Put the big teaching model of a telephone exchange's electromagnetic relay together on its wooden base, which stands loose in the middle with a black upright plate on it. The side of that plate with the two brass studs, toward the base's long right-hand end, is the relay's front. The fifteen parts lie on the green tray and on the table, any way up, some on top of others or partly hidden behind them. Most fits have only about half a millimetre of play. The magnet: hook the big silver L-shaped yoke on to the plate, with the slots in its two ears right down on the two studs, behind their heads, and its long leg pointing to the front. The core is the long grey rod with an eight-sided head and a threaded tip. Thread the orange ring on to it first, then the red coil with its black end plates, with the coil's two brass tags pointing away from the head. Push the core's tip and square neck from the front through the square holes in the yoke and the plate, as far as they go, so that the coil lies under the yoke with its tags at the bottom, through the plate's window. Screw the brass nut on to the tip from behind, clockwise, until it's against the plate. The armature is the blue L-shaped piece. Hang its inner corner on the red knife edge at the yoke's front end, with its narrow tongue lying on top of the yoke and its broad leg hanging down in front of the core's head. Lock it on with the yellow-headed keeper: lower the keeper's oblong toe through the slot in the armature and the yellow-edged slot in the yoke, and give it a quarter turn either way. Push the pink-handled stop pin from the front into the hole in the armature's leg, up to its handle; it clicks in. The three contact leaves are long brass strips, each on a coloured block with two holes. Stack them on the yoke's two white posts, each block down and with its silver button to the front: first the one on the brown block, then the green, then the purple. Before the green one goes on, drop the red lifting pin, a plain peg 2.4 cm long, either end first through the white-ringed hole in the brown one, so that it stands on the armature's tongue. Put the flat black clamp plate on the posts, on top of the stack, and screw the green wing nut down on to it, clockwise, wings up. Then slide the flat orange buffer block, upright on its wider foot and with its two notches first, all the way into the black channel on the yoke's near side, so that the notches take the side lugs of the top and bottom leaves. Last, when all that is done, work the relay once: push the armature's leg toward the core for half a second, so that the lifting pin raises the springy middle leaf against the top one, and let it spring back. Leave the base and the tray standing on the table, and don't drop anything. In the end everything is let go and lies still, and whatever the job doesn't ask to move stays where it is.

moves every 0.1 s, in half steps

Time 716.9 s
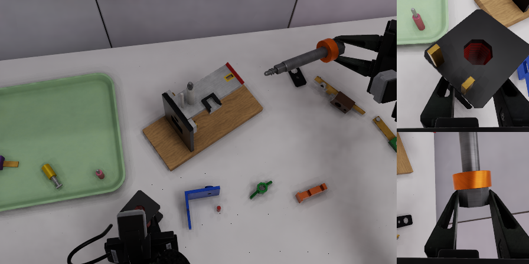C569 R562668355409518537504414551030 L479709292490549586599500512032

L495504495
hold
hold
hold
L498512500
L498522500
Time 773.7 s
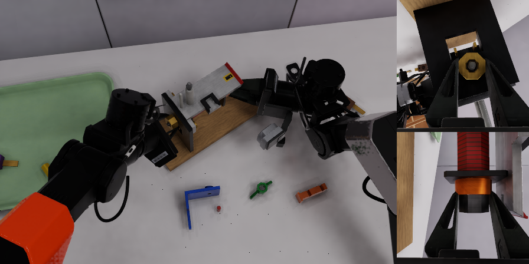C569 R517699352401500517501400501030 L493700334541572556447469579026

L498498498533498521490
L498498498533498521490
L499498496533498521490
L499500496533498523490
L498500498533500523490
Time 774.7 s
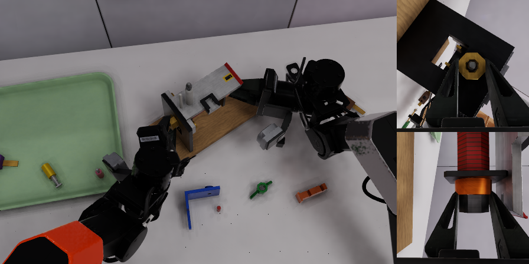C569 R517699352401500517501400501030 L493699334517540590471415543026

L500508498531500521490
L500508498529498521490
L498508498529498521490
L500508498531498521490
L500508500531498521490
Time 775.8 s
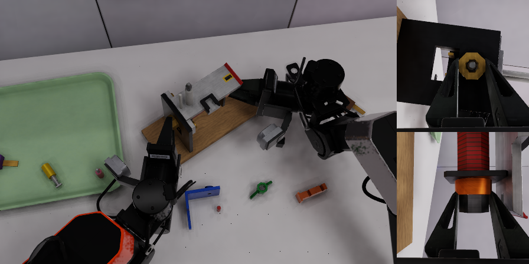C569 R517699352401500517501400501030 L493699334511510599492401511026

hold
hold
hold
L498502500500500500525
L498502500500500500525
L500502500500500500521
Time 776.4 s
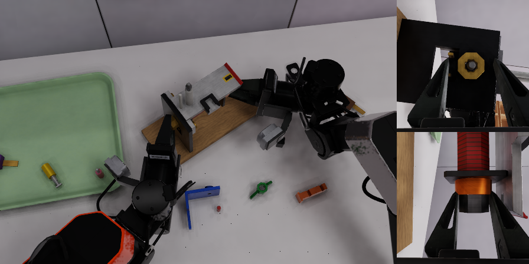C569 R517699352401500517501400501030 L493699333511510599492401511047

L500502500498500500505
hold
hold
hold
L496496499488500488500
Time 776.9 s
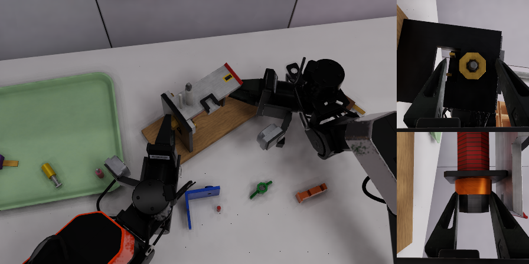C569 R517699352401500517501400501030 L493700333511513599491401514050

L492494497475500478500
L490478497471500476500
L492474499473502476500
L494474501473502476500
L493480503471500478500
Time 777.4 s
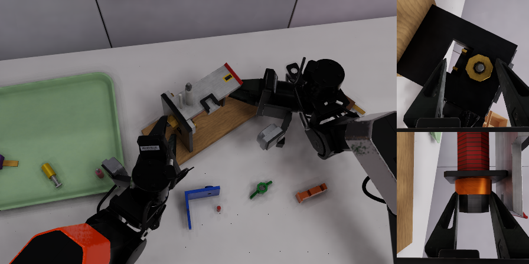C569 R517699352401500517501400501030 L492701332518537591472413541050

L495480503471500478500
L495480503473500476500
L495484503473500476500
L495486505471500476500
L495492505469500477500
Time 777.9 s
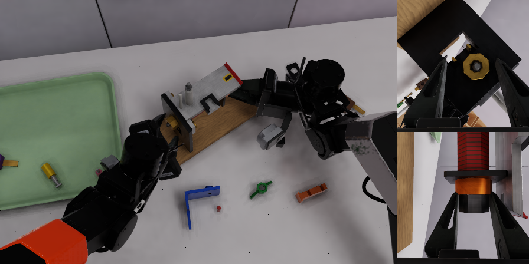C569 R517699352401500517501400501030 L493700332529556578457435563050

L493494505469500477500
L493496505471500478500
L493494507471498478500
L495496507469498477500
L495498507469500477500
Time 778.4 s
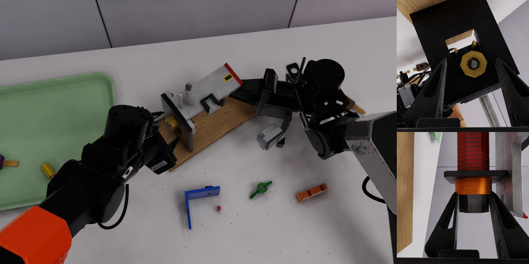C569 R517699352401500517501400501030 L492699332543567560446466577050

L495500507469500477500
L493502507469498477500
L497502508469498477500
L499504510469498477500
L500504512469500477500
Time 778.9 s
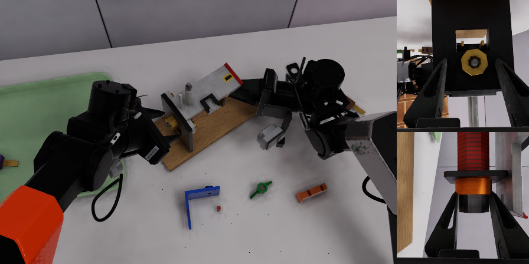C569 R517699352401500517501400501030 L493699333558570540443500582050

L502506512467500479500
L500508512479498489500
L499508510494498497500
L500506502498500500495
L498500500500500500495
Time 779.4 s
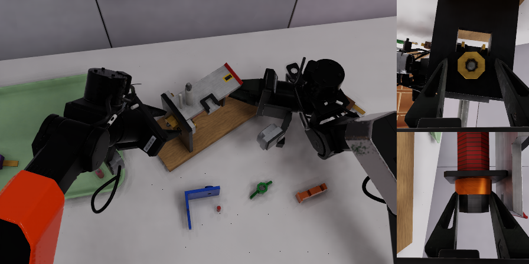C569 R517699352401500517501400501030 L493700334563570533443514581047

L498500500500500500492
L498500500500500500492
L500498502500500500492
L500498500500500500492
L500500500500500500492
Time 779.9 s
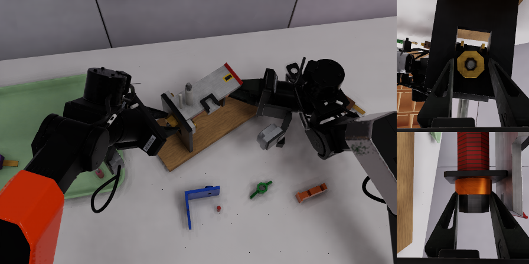C569 R517699352401500517501400501030 L493700334563570533443514581034

L500500500500500500492
L500500500500500500492
L500500500500500500492
L500500500500500500492
L500500500500500500495
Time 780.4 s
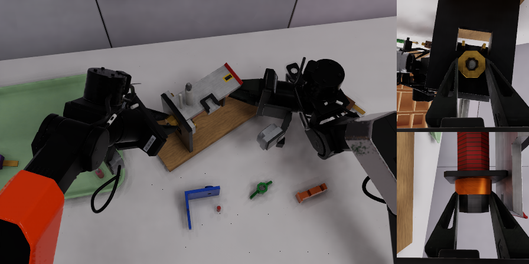C569 R517699352401500517501400501030 L493700334564570532443514581026

L500500500500500500495
L500498498515500508506
L502496498528500518500
L503496496535500525500
L505494495535500523500
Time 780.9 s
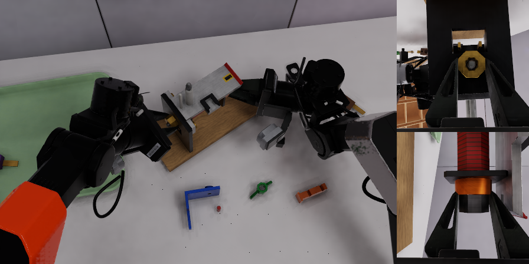C569 R517699352401500517501400501030 L493699334555571545443492582026

L505496497535500521500
L505496495533502521500
L505496497533500521500
L505496497533500521500
L505496497533500521500
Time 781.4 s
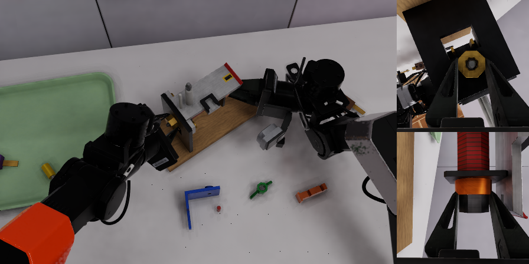C569 R517699352401500517501400501030 L493699334541564565448458575026

L505496497533500523500
L505498497533500523500
L505498497533500521500
L505502497533502521500
L505504497533502521500
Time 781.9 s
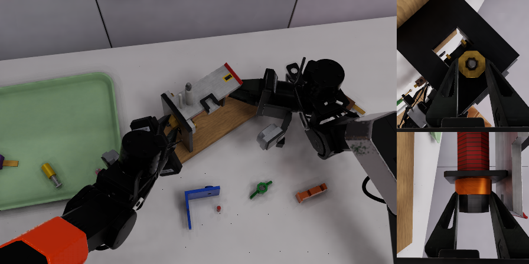C569 R517699352401500517501400501030 L494699334530550582461429558026

L504506499533500523500
L504504499531500523500
L505506497531500523500
L504506499533500523500
L504506499533500523500
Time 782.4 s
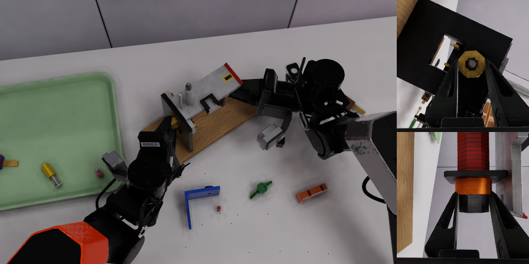C569 R517699352401500516501400501030 L494699334521529593478409534026

L504506499531500521500
L504506499531500521500
L504508499533500523500
L504508501520500515500
L502508500505500505500
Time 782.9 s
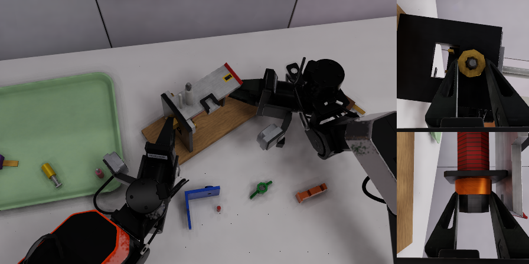C569 R517699352401500516501400501030 L494699333518510598492401511026

L502504500
L502504500
L502504500
L502504500
L502504500
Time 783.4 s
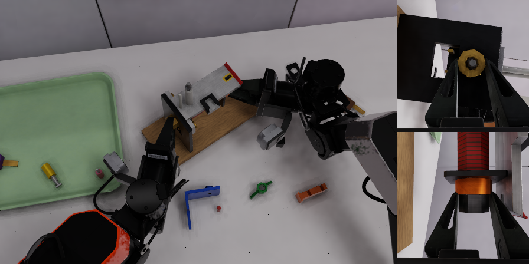C569 R517699352401500516501400501030 L494699333518509598492401511026

hold
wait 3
R500500500500500500514 L502502500500500500516
L502502500500500500516
L502500500500500500511
R502500502502500500493
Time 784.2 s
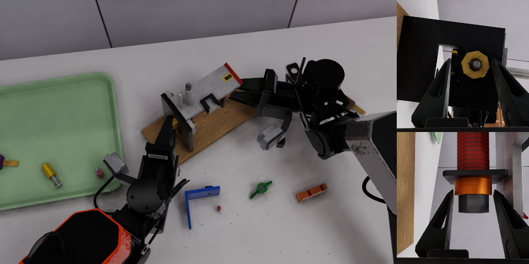C569 R517699352401500516501400501040 L494700334517510598493401511041

R502498502502500500492 L500496498
R502500500500500500495 L500496500
R500504500
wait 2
R525502498 L498490484
R549502495 L494480469501500496500
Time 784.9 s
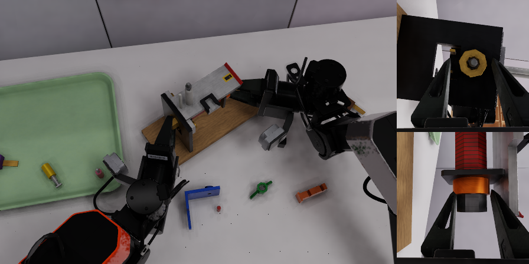C569 R519699351401499515501400500034 L494699332518510598493401511042

R564502493 L494476459
R565502496 L492478458
R537504495 L492480458
R512508498 L494480459
R500510498 L500482474504512511500
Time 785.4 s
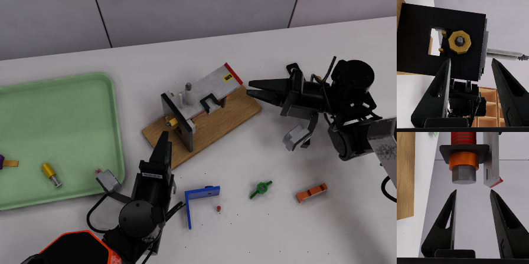C569 R529697351401498516502400499034 L493694323520509598494401511042

R500514498 L506484489509522524500
R500514498 L505488497510524528500
R498512498 L502490498510524528500
R500508500 L501490496512522526500
R500506500 L499490494512522526500
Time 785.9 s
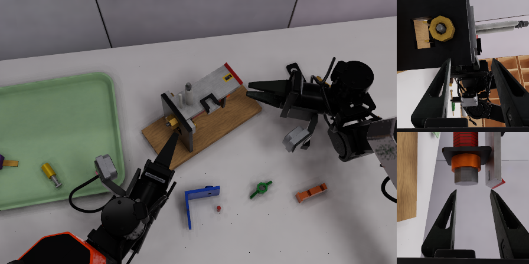C569 R529698351401498516502400500034 L496691321540506591520402498042

L501492492512522526500
L499490492514522526500
L499490490517524525500
L498488488517522523500
L496490485517522523500
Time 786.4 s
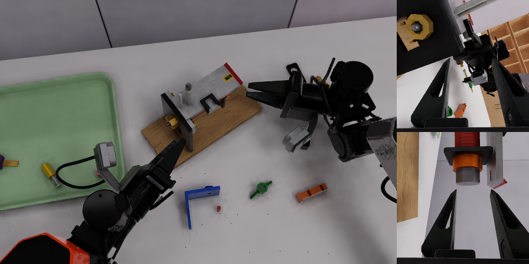C569 R529698351401499516501400500034 L498688318559505581539411477042

L496490483519522523500
L494490483521522521500
L495492481519522521500
L494500483519522521500
L496500485521522521500
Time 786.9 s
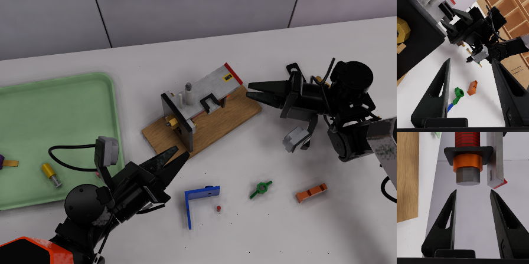C569 R529698351401499516501400500034 L499687313575504566547427451042

L498510490519520523500
L498514490517522523500
L499518490517522523500
L499518492517520525500
L501522490517522525500
